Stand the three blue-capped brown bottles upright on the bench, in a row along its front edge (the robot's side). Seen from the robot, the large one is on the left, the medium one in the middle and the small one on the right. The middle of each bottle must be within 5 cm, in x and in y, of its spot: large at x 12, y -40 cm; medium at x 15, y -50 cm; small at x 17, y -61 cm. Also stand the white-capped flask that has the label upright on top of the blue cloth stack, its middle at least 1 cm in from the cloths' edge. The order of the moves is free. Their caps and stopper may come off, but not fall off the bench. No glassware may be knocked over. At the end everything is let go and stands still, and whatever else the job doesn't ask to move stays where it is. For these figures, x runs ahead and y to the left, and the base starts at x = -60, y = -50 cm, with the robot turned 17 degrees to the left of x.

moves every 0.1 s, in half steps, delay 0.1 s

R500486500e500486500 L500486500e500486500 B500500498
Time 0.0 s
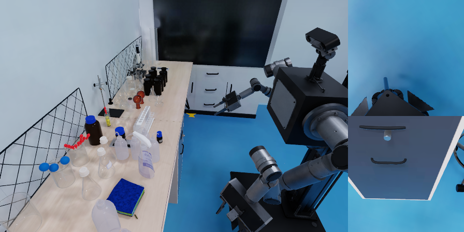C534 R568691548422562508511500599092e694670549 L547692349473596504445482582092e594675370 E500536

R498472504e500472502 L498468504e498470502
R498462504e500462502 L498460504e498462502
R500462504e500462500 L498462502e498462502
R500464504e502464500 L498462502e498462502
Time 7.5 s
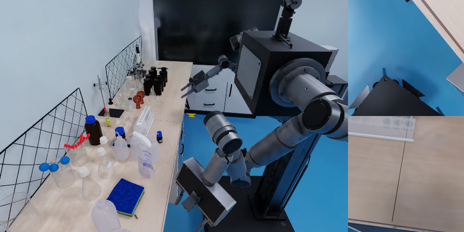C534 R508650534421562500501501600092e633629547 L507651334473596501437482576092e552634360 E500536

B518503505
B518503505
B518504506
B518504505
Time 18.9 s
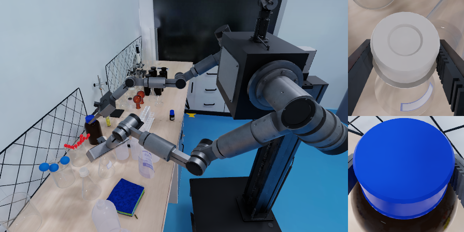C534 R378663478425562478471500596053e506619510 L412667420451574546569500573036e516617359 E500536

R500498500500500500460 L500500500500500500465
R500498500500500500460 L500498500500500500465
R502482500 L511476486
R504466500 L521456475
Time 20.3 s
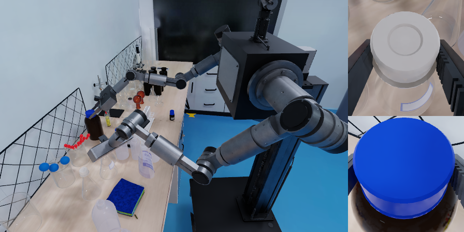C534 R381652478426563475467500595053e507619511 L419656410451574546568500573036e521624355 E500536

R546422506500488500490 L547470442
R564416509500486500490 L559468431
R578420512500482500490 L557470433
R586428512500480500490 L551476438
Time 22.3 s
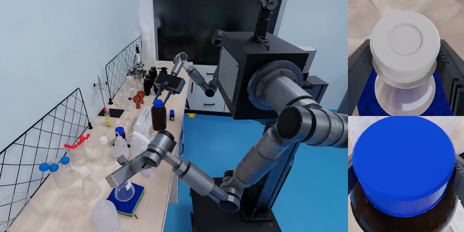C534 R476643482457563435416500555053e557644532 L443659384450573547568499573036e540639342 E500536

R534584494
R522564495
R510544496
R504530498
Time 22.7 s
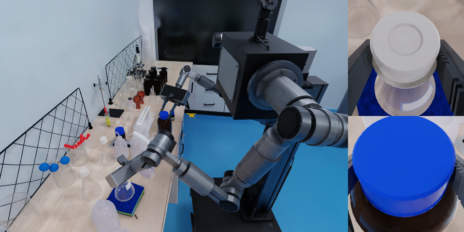C534 R483659481458563435416501554053e576644530 L443659384451573547568499573036e540639342 E500536

R502514500
hold
hold
hold
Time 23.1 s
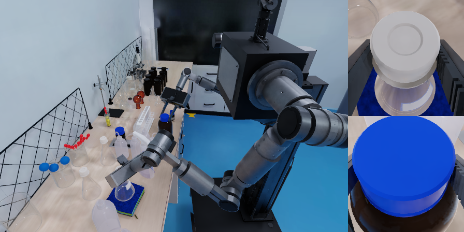C534 R483662481458563434416501554053e579643530 L443659384451573547568499573036e540639342 E500536

R500498498498500500522 L500498500500500500522
R500498498500500500522 L500498500500500500522
R500498500500500500517 L500500498500500500518
hold
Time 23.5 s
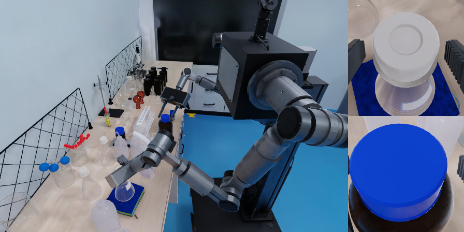C534 R483662480458562434416501554069e579644530 L443659384451573547568499573052e540639342 E500536

hold
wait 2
R485484477 L508476492
R470470457 L517456485
R448460446504514494500 L523440477
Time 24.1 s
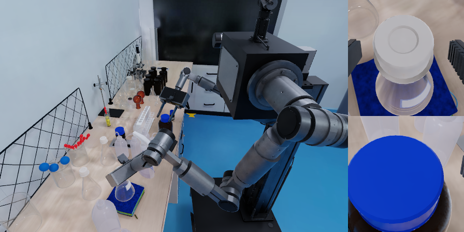C534 R481660478458562434416501555073e575644527 L444656384451573547569500573057e540638342 E500536

R434458443508526488500 L527430473
R414464458511534486500 L523438477
R399476478513540483500 L519452481
R398486494513542483500 L510476490
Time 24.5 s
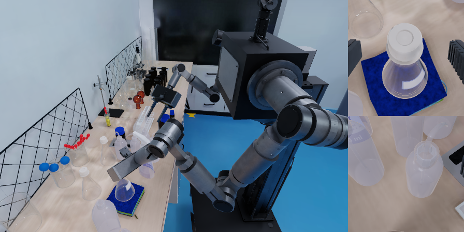C534 R468654469453569446427504569073e558645517 L448644379451573547569500573057e536637341 E500536

R398490504513544483500 L502492498
R399498514513544481500
R399504518513544481500
R395514524513544481500
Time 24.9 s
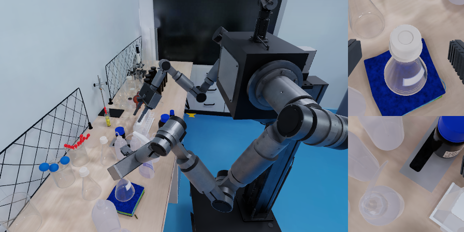C534 R444654471450582473459506591073e533636504 L449641378450573547568500573057e535636341 E500536

R393522526513542481500
R413520522511530486500
R433516517508520492500
R464506508502510498500
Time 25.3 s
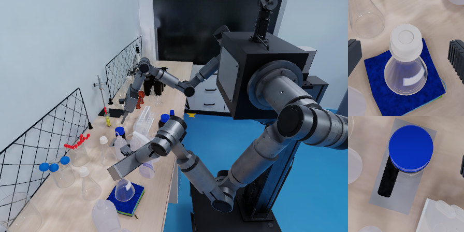C534 R426658475455589491483501599073e517625499 L450641378450573547568500573057e535636341 E500536

R490498504
hold
hold
hold
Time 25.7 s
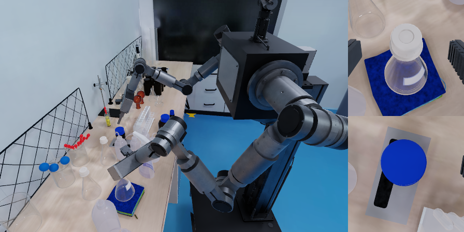C534 R421659476456590494488501599073e514623498 L450641378450573547568500573057e535636340 E500536

R494532498
R488562495502500498500
R488578495
R490584498
R494568500
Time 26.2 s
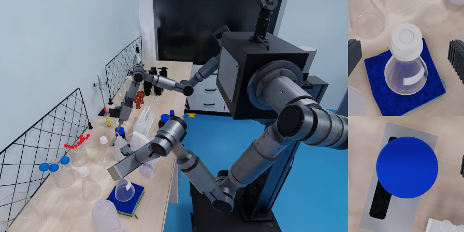C534 R419672475457590494488500599073e515624499 L450641378450573547568500573057e535636340 E500536

R496546500
R498520500500500500460
R500504500500500500460
R500500500500500500460
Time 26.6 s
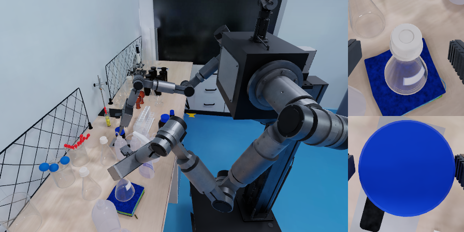C534 R418680475457590495488500599058e517626499 L450641378450573547568500573057e535636340 E500536

R500500500500500500460
R500500500500500500460
R500498500500500500460
R500482500
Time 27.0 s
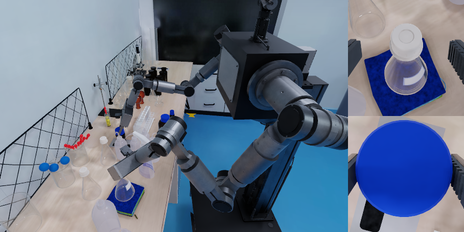C534 R418680475457590495488500599053e517625499 L450641378450573547568500573057e535636340 E500536

R500466502500498500490
R502454502500496500490
R502446502500494500490
R500468502
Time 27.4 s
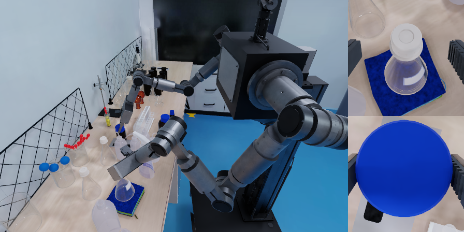C534 R419675475458590494487500599053e516625499 L450641378450573547568500573057e535636340 E500536

R500492500
hold
hold
hold
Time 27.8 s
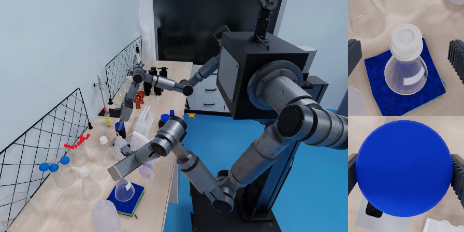C534 R419672475458591494485500599053e515624500 L450641378450573547568500573057e535636340 E500536

R504468504500498500490
R510438508500494502490
R521414517500490502490
R535404526500488500490
R552412536500486500490
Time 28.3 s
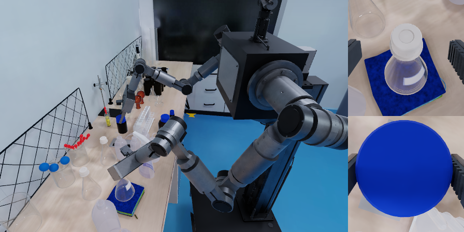C534 R422661477458590492480500598053e514623500 L450641378450573547568500573057e535636340 E500536

R566424543500484500490
R580444548500484500490
R590462550500484500490
R598486552500484500490
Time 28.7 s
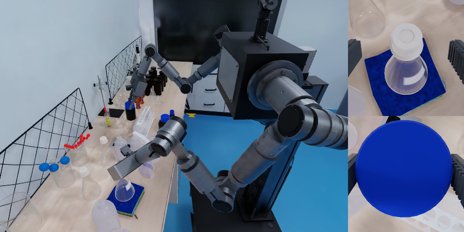C534 R435643485458590487469500595053e513624506 L450641377450573547568500573057e535636340 E500536

R598500552500484500490
R596520550500484500490
R594530552500482500490
R592546548500484498490
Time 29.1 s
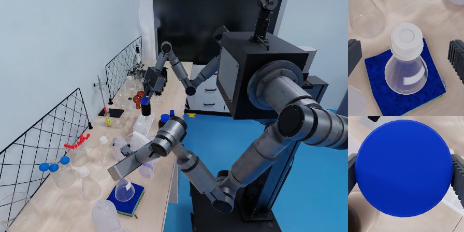C534 R458644497461590481455500589053e524633516 L450641377450573547568500573057e535636340 E500536

R586558544500486500490
R581574534500486500490
R573584525500486498490
R563592515500488498490
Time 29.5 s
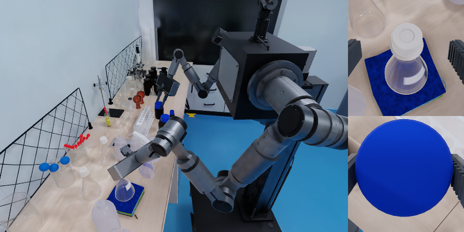C534 R475658505463590476445500584052e545642524 L450641377450573547568500573057e535636340 E500536

R554594508500490500490
R542582502500494498490
R524564499
R510544498
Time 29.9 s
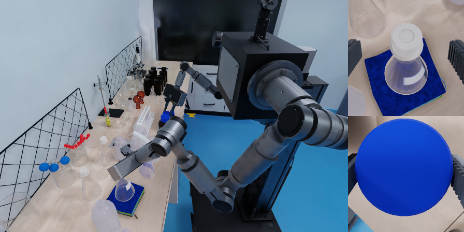C534 R485674507465590474440500580052e568645527 L450641377450573547568500573057e535636340 E500536

R506530500
R502514500
hold
hold
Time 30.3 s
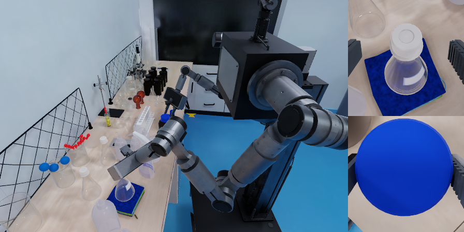C534 R485680508464590474441499580052e574644527 L450641378450573547568500573057e535636340 E500536

hold
R500500500500500500521
R500500500500500500521
R500498500500500500516
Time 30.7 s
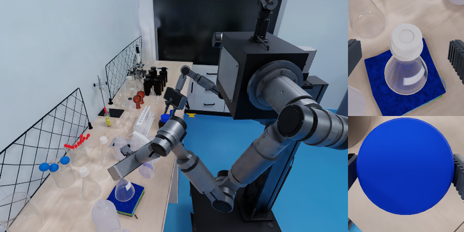C534 R485680508464590474441499580062e574644527 L450641378450573547568500573057e535636340 E500536

hold
hold
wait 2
R508478506
R519458513
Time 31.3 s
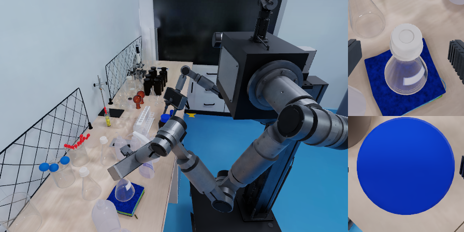C534 R486680507465590474440500580072e573644528 L450641378450573547568500573057e535636340 E500536

R527440521
R531430525
R525440521
R519454515
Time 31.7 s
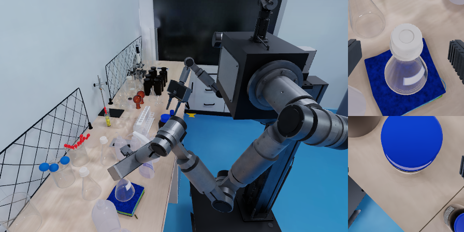C534 R492668511465590474440500580072e571644531 L450641378450573547568500573057e535636340 E500536

R510474508
R502492504
hold
hold
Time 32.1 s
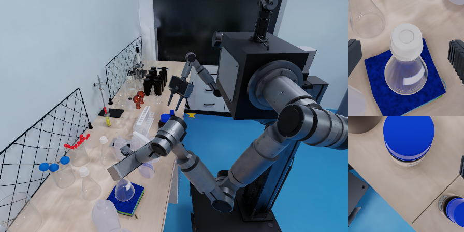C534 R494663513465590474440499580072e568644533 L450641378450573547568500573057e535636340 E500536

hold
hold
hold
hold
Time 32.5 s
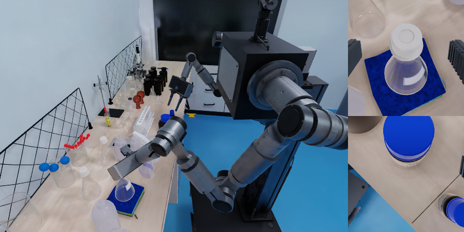C534 R494663513465590474440499580072e568644533 L450641378450573547568500573057e535636340 E500536

hold
hold
hold
hold
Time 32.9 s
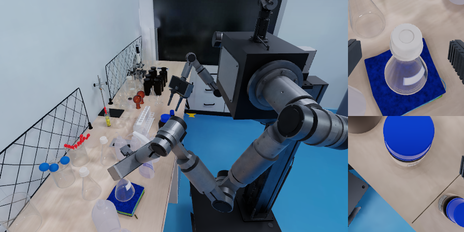C534 R494663513465590474440499580072e568644533 L450641378450573547568500573057e535636340 E500536

hold
hold
hold
hold
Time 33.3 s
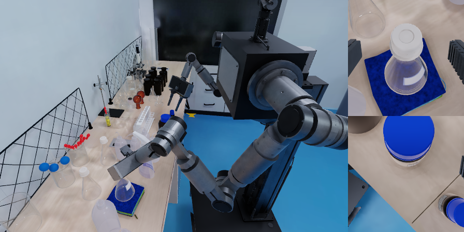C534 R494663513465590474440499580072e568644533 L450641378450573547568500573057e535636340 E500536

done
